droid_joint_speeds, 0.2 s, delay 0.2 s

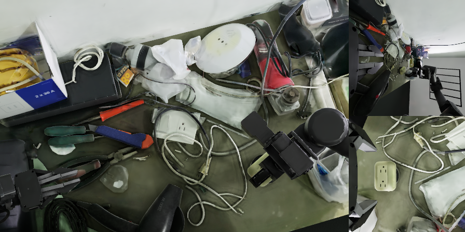R joints -43 -70 55 -119 -143 70 -73, 276 -269 74, 0 0 -100, 42 -91 0, 107. L joints -37 86 -61 -110 59 -13 -53, 361 211 202, 9 -94 -33, -100 -9 0, 15. Camera 180 17 1199, 25 -7 -96, -26 -96 0

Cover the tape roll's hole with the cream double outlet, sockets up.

[-0.05, -0.01, 0.03, 0.00, -0.06, 0.01, -0.03, 0.00, 0.00, 0.00, 0.00, 0.00, 0.00, 0.00, 0.00, 0.85]
